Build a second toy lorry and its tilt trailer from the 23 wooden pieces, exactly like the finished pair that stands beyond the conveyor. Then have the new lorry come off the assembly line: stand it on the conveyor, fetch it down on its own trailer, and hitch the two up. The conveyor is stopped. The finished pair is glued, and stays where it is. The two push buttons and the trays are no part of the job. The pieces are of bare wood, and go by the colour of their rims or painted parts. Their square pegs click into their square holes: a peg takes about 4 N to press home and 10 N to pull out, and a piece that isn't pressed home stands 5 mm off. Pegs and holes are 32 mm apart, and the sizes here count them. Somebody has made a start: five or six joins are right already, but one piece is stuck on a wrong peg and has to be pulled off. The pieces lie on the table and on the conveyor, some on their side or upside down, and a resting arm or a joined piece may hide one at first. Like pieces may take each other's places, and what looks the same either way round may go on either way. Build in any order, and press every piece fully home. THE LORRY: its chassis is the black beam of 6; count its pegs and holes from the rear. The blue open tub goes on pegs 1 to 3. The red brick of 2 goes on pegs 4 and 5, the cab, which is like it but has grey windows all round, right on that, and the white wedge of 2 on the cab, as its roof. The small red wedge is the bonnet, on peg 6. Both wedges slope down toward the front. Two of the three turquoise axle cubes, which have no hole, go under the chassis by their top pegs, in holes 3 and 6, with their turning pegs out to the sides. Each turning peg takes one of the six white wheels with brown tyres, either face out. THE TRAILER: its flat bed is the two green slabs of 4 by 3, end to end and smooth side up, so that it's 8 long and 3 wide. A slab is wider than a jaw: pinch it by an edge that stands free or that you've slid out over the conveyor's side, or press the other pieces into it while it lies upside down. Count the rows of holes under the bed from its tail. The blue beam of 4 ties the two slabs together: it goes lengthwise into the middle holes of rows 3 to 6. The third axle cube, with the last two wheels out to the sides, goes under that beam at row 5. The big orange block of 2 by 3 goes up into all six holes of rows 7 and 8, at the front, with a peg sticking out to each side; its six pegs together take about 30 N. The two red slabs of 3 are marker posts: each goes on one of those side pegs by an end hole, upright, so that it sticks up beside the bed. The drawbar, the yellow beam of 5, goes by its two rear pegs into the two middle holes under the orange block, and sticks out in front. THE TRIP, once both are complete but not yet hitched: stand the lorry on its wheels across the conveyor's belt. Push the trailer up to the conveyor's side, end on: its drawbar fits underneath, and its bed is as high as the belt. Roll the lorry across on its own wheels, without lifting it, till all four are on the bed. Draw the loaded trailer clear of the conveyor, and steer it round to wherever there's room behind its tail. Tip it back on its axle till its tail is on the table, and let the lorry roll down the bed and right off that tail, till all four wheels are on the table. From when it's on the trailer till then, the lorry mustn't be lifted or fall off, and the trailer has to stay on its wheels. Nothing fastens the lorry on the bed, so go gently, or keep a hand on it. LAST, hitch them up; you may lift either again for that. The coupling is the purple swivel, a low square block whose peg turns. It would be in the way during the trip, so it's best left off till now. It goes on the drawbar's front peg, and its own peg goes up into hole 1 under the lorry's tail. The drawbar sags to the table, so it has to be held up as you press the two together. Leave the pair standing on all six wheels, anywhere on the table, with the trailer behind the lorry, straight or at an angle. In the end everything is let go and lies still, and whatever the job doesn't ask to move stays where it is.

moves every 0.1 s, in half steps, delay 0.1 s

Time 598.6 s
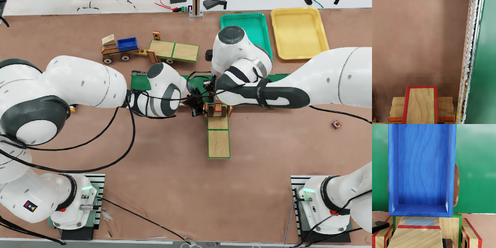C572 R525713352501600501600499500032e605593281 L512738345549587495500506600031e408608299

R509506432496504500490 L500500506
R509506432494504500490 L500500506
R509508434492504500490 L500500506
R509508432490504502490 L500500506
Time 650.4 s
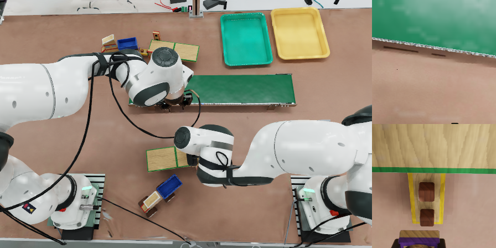C572 R531743298545589505487501599030e583601265 L481715337500600500599500516053e394591278

R494506506
R494506506
R494506504
R494506504
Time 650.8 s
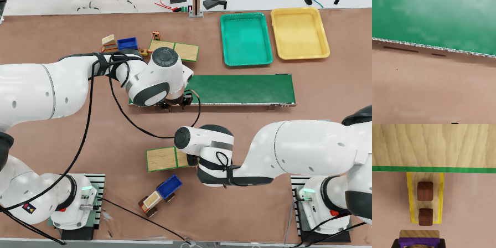C572 R531743298545589506486501599030e583601265 L481715337500600500599500516053e394591278

R494506502
R494506502
R494506502
R494504502
R494502502
R496500502
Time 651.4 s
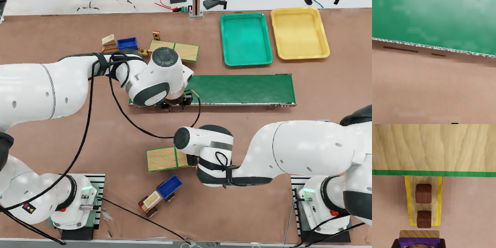C572 R531744299545589506486500599030e583602265 L481715337500600500599500516053e394591278

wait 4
R502500500
R502502500
R502504502
R500508504
R500512504
R500516504
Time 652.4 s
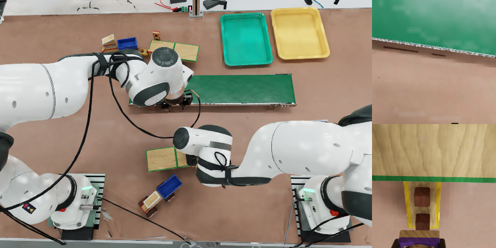C572 R530744299545589506486500599030e582602265 L481715337500600500599500516053e394591278

R500516504
R500516504
R498512504
R498508504
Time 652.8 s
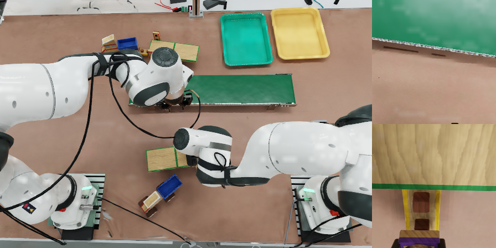C572 R531746299545589507485500599030e581603265 L481715337500600500599500516053e394591278

R498506504
R498504504
R498502502
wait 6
R500508500
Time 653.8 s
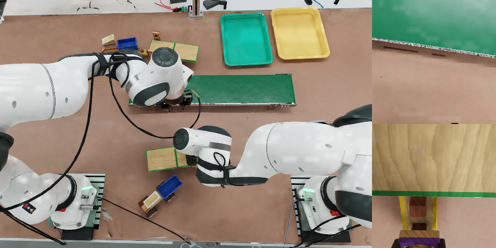C572 R530747299545589507486500599030e580604265 L481715337500600500599500516053e394591278

R500514500500500500490
R500518498
R500518498
R500514496
R500514496
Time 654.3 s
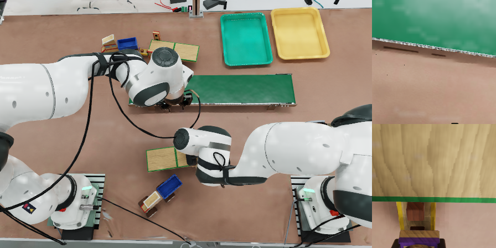C572 R530748300545589507486500599031e580604265 L481715337500600500599500516053e394591278

R500514496
R500514496
R500514496
R500514496
R500514496
R500514496
R500514496
R500514496
R500514496
R500514496
R500514496
R500510496
R500508496
R500500496
R500490496
R502474496
R502458496
R504436494
R508416492
R512406490
R516402490
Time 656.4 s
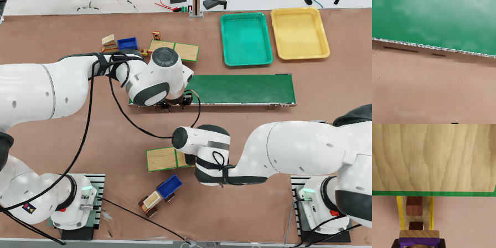C572 R529745300545589507486500599031e581603265 L481715337500600500599500516053e394591278

R518414490
R520428490
R520448490
R522460490
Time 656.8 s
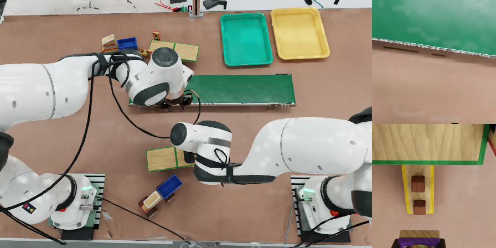C572 R529736300545589506487500599031e585600265 L481715337500600500599500516053e394591278

R522468490
R522470490
R522470490
R522470490
R518472490
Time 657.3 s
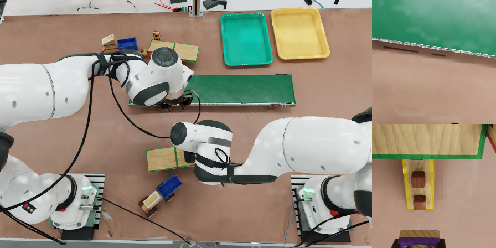C572 R530735300546589506486500599031e587599265 L481715337500600500599500516053e394591278

R514476492
R508484494
R504494498
hold
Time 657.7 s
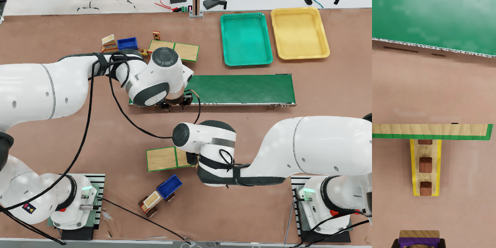C572 R532731298545589507485500599031e590597264 L481715337500600500599500516053e394591278

R498506502
R496508504
R494506504
R494506504
R494506504
R494506504
R494506504
R494506504
R494512504
R492516504
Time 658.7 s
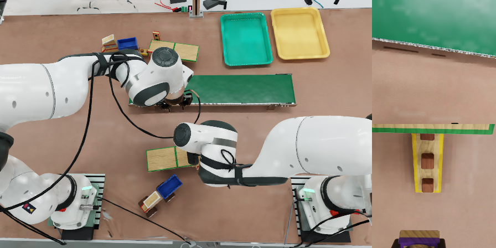C572 R532731298545589507486500599030e590597264 L481715337500600500599500516053e394591278

R492526504
R490536504
R490546504
R490554504
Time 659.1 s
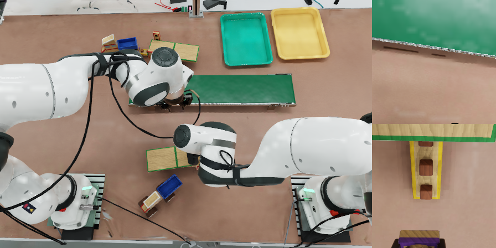C572 R532735298545589507485500599030e588598264 L481715337500600500599500516053e394591278

R490554504
R488552502
R488542502
R488532500
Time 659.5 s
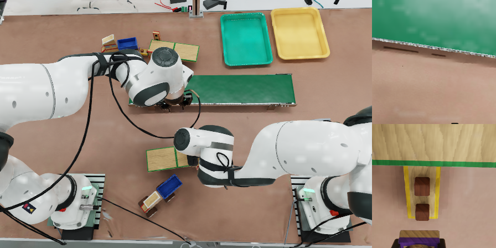C572 R531743299546589508485499599030e583601264 L481715337500600500599500516053e394591278

R490522498
R490516496
R492510496
R492508496
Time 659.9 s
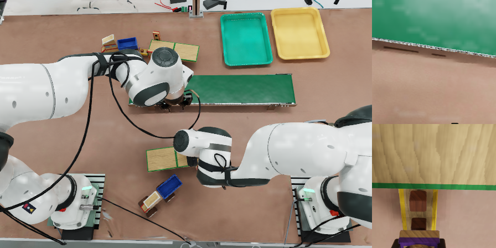C572 R531746299546588509484498599030e581603264 L481715337500600500599500516053e394591278

R492506496
R492504496
R492504496
R494504496
R494504494
R496504494
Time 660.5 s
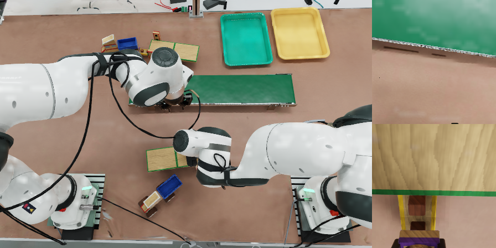C572 R530747300546589509484499599030e580604265 L481715337500600500599500516053e394591278

R498502494
R498500496
hold
hold
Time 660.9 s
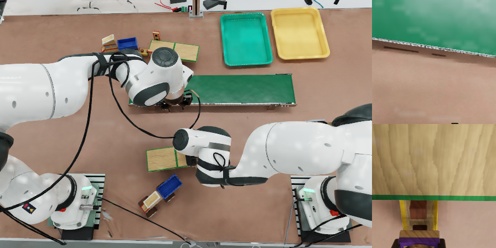C572 R530747299545589507486499599030e580604265 L481715337500600500599500516053e394591278

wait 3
R502506500
R502510500
R502516500
R500518500
R500514500
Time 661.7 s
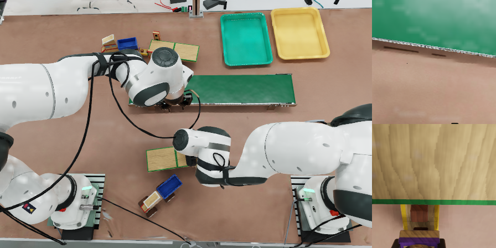C572 R530748299545589507486500599030e580604265 L481715337500600500599500516053e394591278

R500514500
R500514500
R500514500
R500514500
R500514500
R500514500
R500514500
R500514500
R500514500
R500514500
R500514500
R500514500
R500512500
R500510500
R500504500
R500498500
R502490500
R502482500
R502476500
R502470500
R504468500
R506466498
R508468498
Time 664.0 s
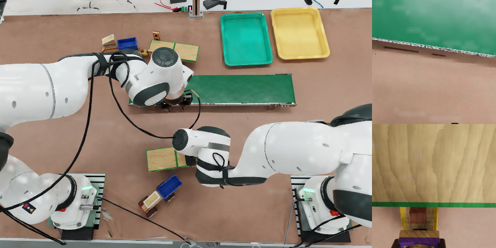C572 R529748299545589507486499599031e580604265 L481715337500600500599500516053e394591278

R510468498
R510468498
R510468498
R510468498
R508470498
R508478498
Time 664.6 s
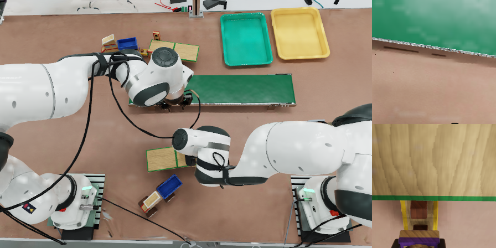C572 R530746299545589507486500599031e580604265 L481715337500600500599500516053e394591278

R508488498
R508498498
R510504500
R506506500
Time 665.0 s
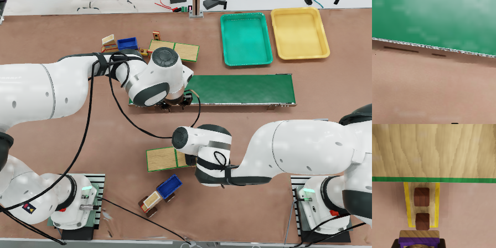C572 R530743299545589506486500599031e582602265 L481715337500600500599500516053e394591278

R502506502
R498504504
R496502504
R494502504
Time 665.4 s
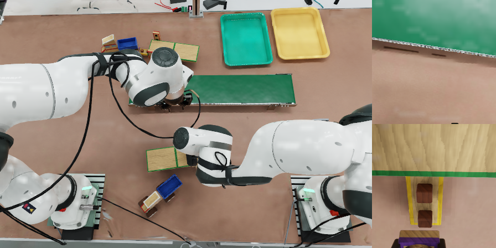C572 R531743298546589506486501599031e583602265 L481715337500600500599500516053e394591278

R496502504
R496502504
R498502504
hold
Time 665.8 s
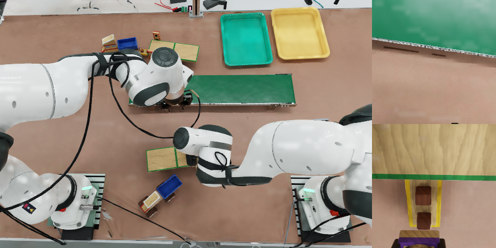C572 R530743298545589506486500599031e583602265 L481715337500600500599500516053e394591278

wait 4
R500504500
R502508502
R502512502500500498490
R502516502
R502518502
R500520504
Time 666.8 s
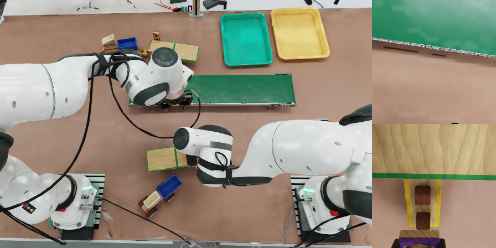C572 R531744299545589507485500599031e582602265 L481715337500600500599500516053e394591278

R500522504
R498520504
R498518504
R498514504
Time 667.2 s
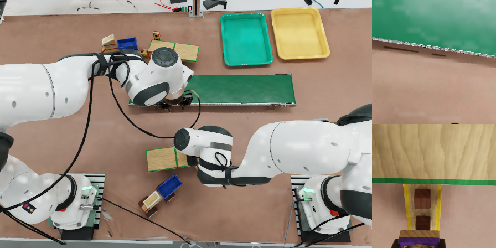C572 R531745299546589507485500599031e582603265 L481715337500600500599500516053e394591278

R496512504
R496510504
R496510504
R496508504
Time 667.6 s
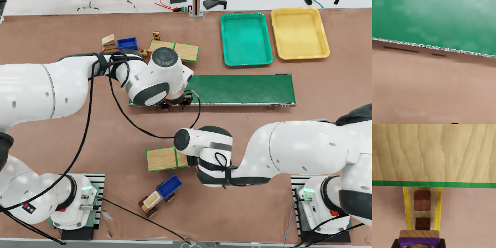C572 R531746299546589507485500599031e581603265 L481715337500600500599500516053e394591278

R496506504
R494504502
R494500502
R494498500
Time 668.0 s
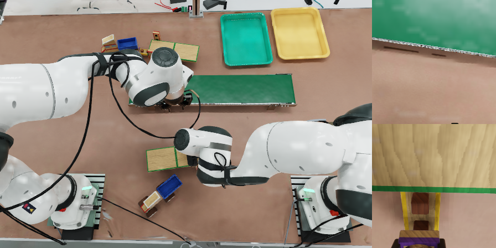C572 R531747299546589507485500599031e581604265 L481715337500600500599500516053e394591278

hold
hold
R502498498
R504498496
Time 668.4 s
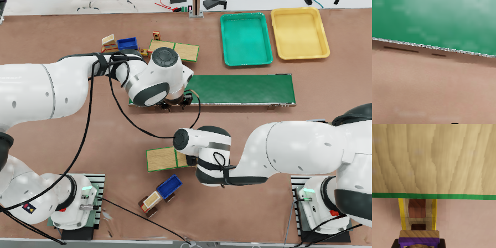C572 R530747299546589507485500599031e580604265 L481715337500600500599500516053e394591278

R504498496
R504498496
R504498496
R502500498
R502500498
hold
R500506498
R500512498
R500516498
R500520500
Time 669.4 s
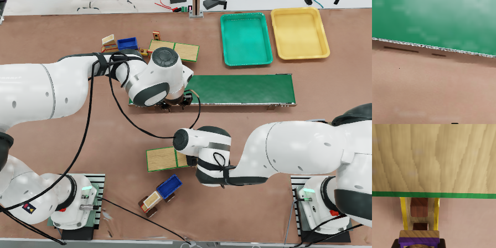C572 R531747299546588507485500599031e580604265 L481715337500600500599500516053e394591278

R498518500
R496514500
R496514500
R496514500
R496514500
R496514500
R496514500
R496514500
R496514500
R496514500
R496514500
R496514500
R496514500
R496512500
R496508500
R496500500
R496492500
R498474500
R498458500
R500438500
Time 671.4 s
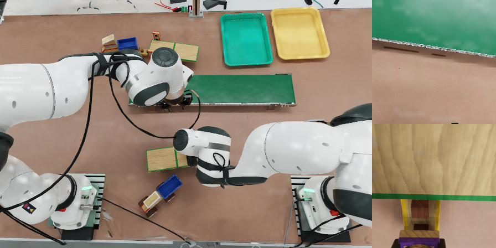C572 R531748299547588507485500599031e580604265 L481715337500600500599500516053e394591278

R502416498
R506406496500500502490
R510402496
R512416496502500504490
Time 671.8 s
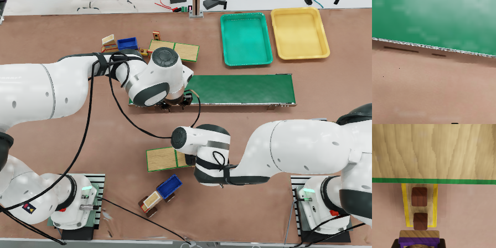C572 R530742299546588506486500599031e582602265 L481715337500600500599500516053e394591278

R516430496
R518450496
R522464496
R522472496
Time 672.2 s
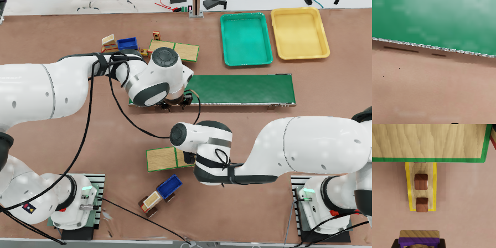C572 R528735299545589506487500599031e586599265 L481715337500600500599500516053e394591278

R522474496
R522472496
R518472496
R512476496
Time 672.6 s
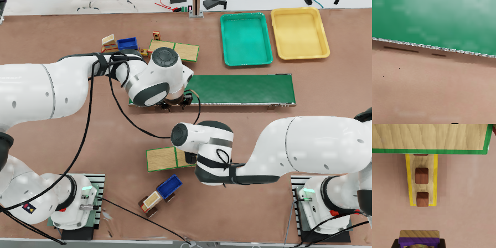C572 R530734299545589507486500599031e587598265 L481715337500600500599500516053e394591278

R506484496
R502494496
hold
R498508502
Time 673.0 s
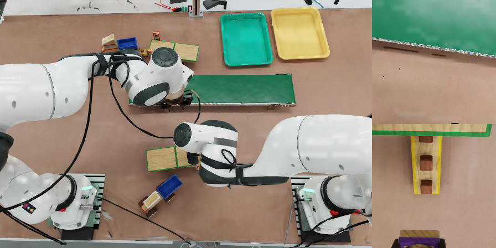C572 R532731298544589507486499599031e591596264 L481715337500600500599500516053e394591278

R496508504
R496508506
R496506506
R494506506
R494506504
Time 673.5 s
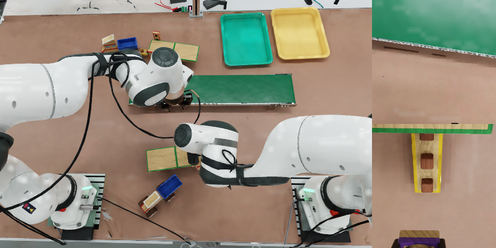C572 R532731298545589507486499599031e591596264 L481715337500600500599500516053e394591278

R494508502
R494506502
R492506502
R492504504
R492502504
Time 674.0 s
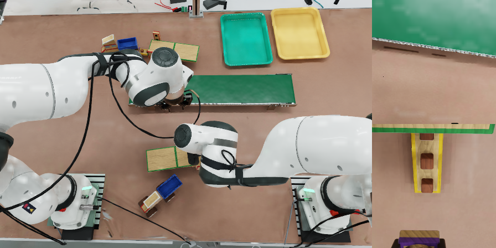C572 R532732298545589507486499599031e590596264 L481715337500600500599500516053e394591278

R494500502
hold
hold
hold
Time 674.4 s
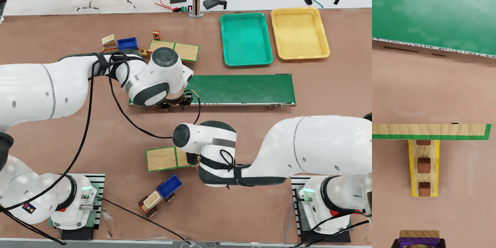C572 R531732299545589508486499599031e589597264 L481715337500600500599500516053e394591278

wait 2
R502504498
R502508498
R500522498
R500536498498500498490
R500550496
R500558496
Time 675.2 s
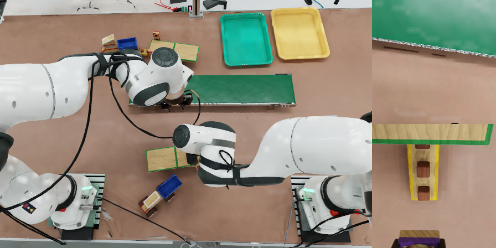C572 R531734299545589508486499599031e588598264 L481715337500600500599500516053e394591278

R496558496498500496490
R496554494
R494542494
R492534492
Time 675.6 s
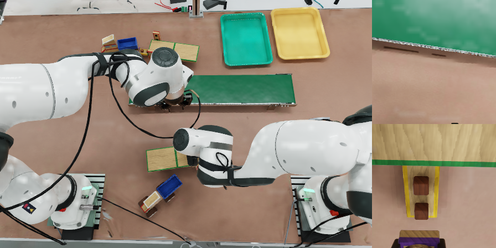C572 R532742299547588509484499599031e583601265 L481715337500600500599500516053e394591278

R492524492
R494516490
R494512490
R494508488
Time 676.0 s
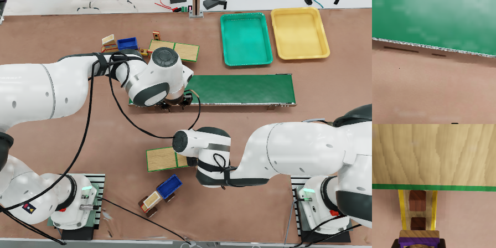C572 R531746300547588509484498599031e580604265 L481715337500600500599500516053e394591278

R496506488
R496504488
R496504488
R496504488
R496504488
R498504490
R498504492
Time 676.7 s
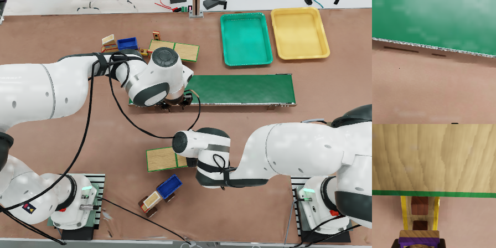C572 R531747299547588509484499599031e580604265 L481715337500600500599500516053e394591278

R500502496
R500502500
hold
hold
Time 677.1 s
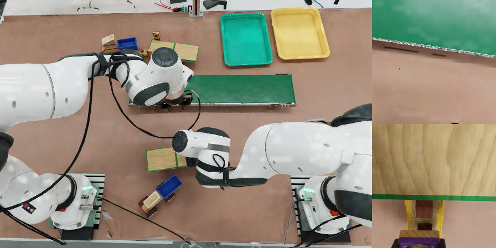C572 R531747298547588507485500599031e580604265 L481715337500600500599500516053e394591278

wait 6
R500506500
R500510500
R500514500
R500516500
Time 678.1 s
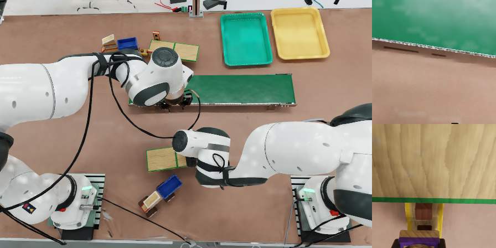C572 R530748298547588507485500599031e580604266 L481715337500600500599500516053e394591278

R500514500
R500514500
R500514500
R500514500
R500514500
R500514500
R500514500
R500514500
R500514500
R500514500
R500514500
R500514500
R500514500
R500512500
R500510500
R500504500
R500498500
R502490500
R502482500
R502476500
R502470500
R504468500
R506466498
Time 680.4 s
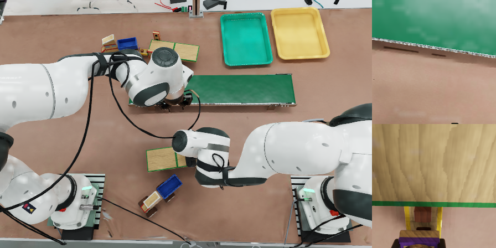C572 R530748298546588507485500599031e580604266 L481715337500600500599500516053e394591278

R508468498
R510468498
R512470498
R512470498
R512470498
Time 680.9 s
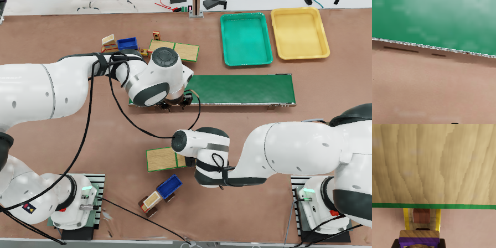C572 R529747298546588507485500599031e580604266 L481715337500600500599500516053e394591278

R510470498
R506476498
R506484498
R506494498
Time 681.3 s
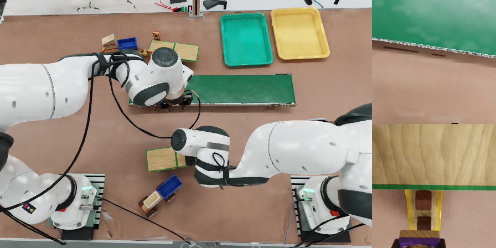C572 R530744298547588507486500599031e581603265 L481715337500600500599500516053e394591278

R508502498
R508506500
R504506500
R500504502
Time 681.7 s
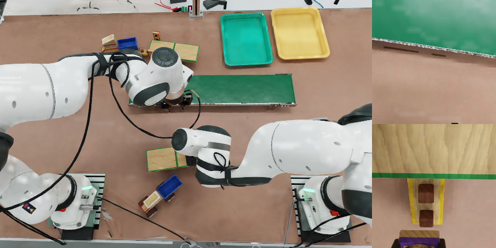C572 R531743298547588506486500599031e582602265 L481715337500600500599500516053e394591278

R496504502
R494502502
R496502502
R496502502
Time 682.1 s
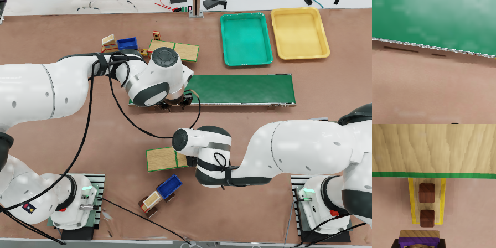C572 R531743298547588506486500599031e582602265 L481715337500600500599500516053e394591278

hold
hold
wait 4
R500502504
R500504504
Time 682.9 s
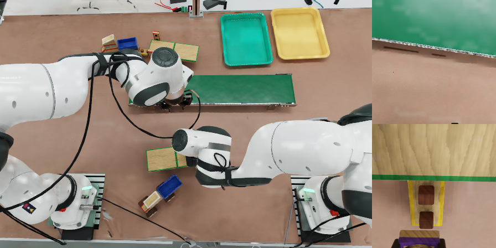C572 R531744298547588507485500599031e582602265 L481715337500600500599500516053e394591278

R500508506
R500510508
R500514508
R498518510
R498520510
R498522510
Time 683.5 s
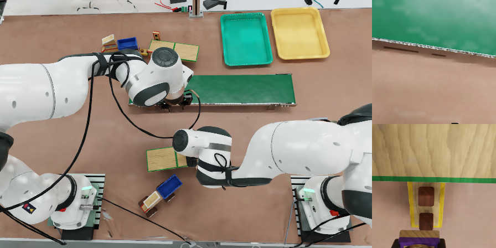C572 R531744298546588507485500599031e582602265 L481715337500600500599500516053e394591278

R498520510
R498520510
R498516510
R498514510
